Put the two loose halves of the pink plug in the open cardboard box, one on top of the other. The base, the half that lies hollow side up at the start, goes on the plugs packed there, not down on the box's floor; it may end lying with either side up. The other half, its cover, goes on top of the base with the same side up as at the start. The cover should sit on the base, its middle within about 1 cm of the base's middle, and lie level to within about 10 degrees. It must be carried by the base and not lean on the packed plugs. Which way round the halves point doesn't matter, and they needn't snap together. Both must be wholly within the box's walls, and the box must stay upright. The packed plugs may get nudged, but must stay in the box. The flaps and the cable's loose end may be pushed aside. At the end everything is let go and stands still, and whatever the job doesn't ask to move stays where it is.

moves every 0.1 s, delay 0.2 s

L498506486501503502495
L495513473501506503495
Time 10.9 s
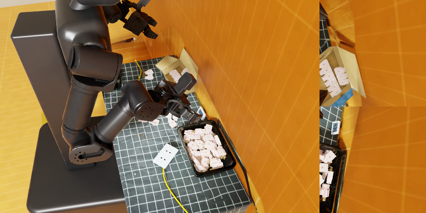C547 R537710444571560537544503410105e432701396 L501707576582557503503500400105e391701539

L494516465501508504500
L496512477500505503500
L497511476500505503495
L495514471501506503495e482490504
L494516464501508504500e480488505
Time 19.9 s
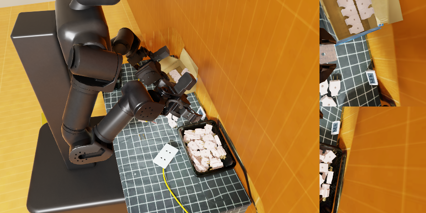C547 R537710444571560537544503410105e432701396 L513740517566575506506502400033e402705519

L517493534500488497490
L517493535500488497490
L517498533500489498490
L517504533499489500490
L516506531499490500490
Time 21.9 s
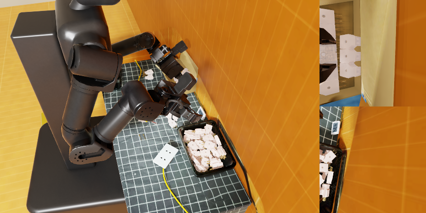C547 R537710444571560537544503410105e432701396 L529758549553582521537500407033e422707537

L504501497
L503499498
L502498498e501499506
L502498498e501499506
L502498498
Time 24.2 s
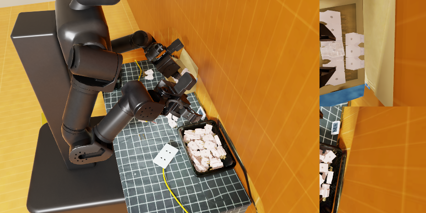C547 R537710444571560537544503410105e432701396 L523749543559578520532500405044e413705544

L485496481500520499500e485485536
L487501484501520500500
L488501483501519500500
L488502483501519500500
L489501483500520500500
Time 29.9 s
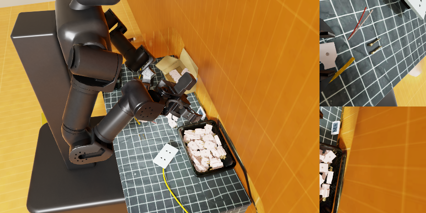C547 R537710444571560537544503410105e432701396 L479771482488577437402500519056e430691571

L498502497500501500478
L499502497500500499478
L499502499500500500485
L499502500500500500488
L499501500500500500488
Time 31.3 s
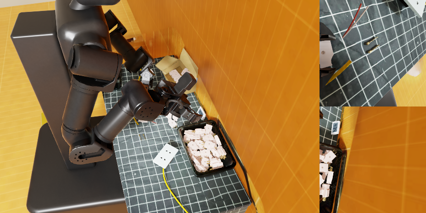C547 R537710444571560537544503410105e432701396 L478770483489577437401499516047e427690573

L509463526499482498490
L512476521499482499490
L515484516499482499490
L517490516500482499490
L517491516500482499490
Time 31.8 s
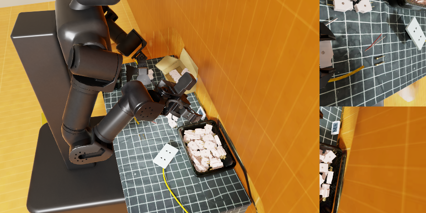C547 R537710444571560537544503410105e432701396 L482757498511577438402499482047e416681582

L517492516499482499490
L517492516499482499490e485502496
L518492516500481499490e485504494
L518492515499481499490
L518492515499482499490
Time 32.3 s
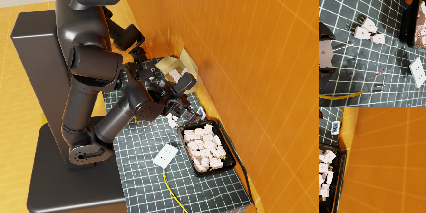C547 R537710444571560537544503410105e432701396 L490755507532578446413500450047e409681582

L518492517500481499490
L518491516499481499490
L517491516499482499490
L518492517500482499490
L518492516499481499490
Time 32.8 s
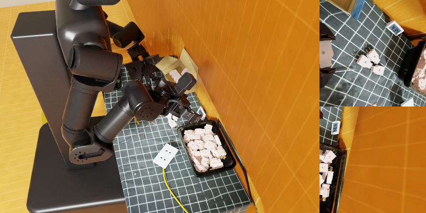C547 R537710444571560537544503410105e432701396 L498753516548578459435501424047e404685577

L518492517499481499490e490519474
L517492518500481499490
L518491518500481498490
L518492517499481499490
L517492518499481499490
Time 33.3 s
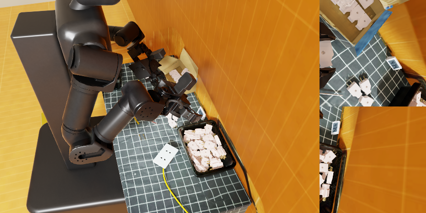C547 R537710444571560537544503410105e432701396 L506751525560577479465502406047e400693565

L517492518499481499490
L517493518499481499490
L518493518500481499490
L518492520500481499490
L518492519499481498490
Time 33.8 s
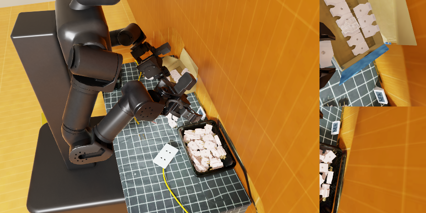C547 R537710444571560537544503410105e432701396 L514749534563577500498502400047e403702548

L522499523499482499490
L523506523500484500490e525506488
L518504517500489500490e518502501
L514507510499496500490
L513509509
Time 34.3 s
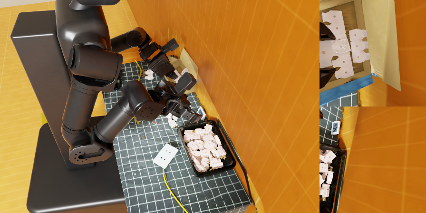C547 R537710444571560537544503410105e432701396 L522750543560578518527501404047e411706537

L512510509500499500490
L510507506
L509504505e508497515
L508503504500500500490e507497516
L507502504
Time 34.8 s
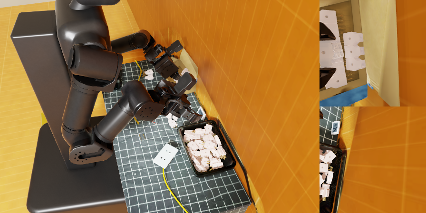C547 R537710444571560537544503410105e432701396 L526755547560578518528501404047e415706540

L507501501
L506501502
L506501502499499500490
L506500502e505497511
L506499502e504497513
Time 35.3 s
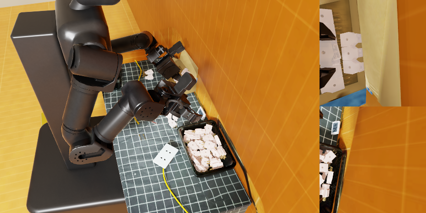C547 R537710444571560537544503410105e432701396 L528758548558579519528502404047e417705544

L504498503
L503497499
L503496500
L503496500
L504496500
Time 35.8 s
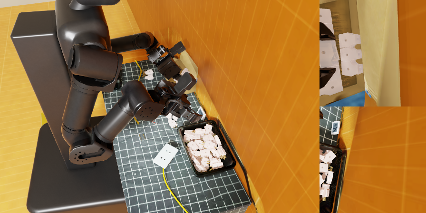C547 R537710444571560537544503410105e432701396 L529758549558579518529501404047e418705547

L503497500
L502498500
L501499499
hold
L500500500500500500514
L500500500500500500511
L500500500500500500508
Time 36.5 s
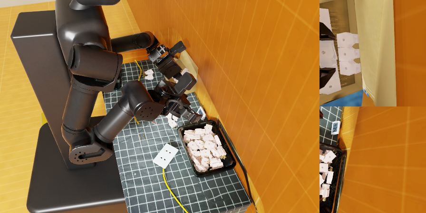C547 R537710444571560537544503410105e432701396 L529758549559579518529501404048e418705547

hold
hold
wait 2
L486481496501500497500
L472462491501501495500
L465455489501501494500
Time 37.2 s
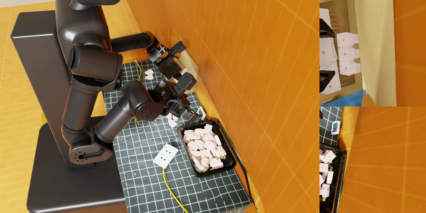C547 R537710444571560537544503410105e432701396 L528754548560578519529501404056e415704546

L465454491501500494500
L478473494501500497500
L493491499
L498500501
L499501501
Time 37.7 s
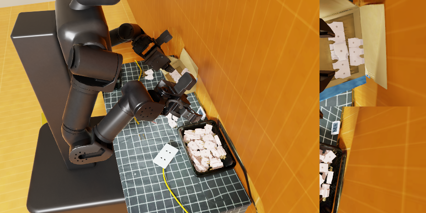C547 R537710444571560537544503410105e432701396 L516738544566573519528500404056e402703545

L499501501
L499501501
L499501501
hold
hold
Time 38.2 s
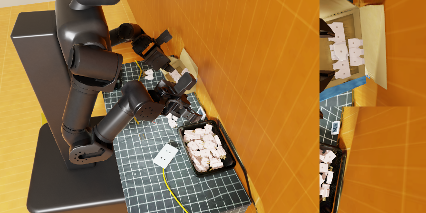C547 R537710444571560537544503410105e432701396 L516738544565573519528500404056e402703545

hold
hold
hold
hold
hold
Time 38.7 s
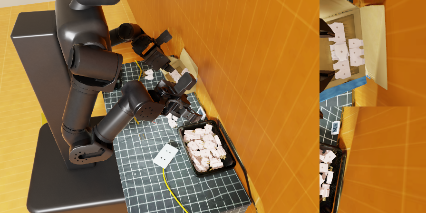C547 R537710444571560537544503410105e432701396 L516738544565573519528500404056e402703545

hold
hold
hold
hold
hold
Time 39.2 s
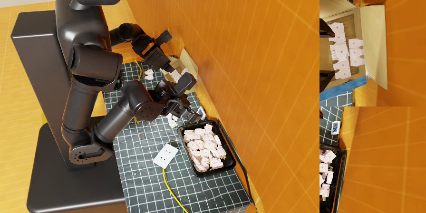C547 R537710444571560537544503410105e432701396 L516738544565573519528500404056e402703545

done
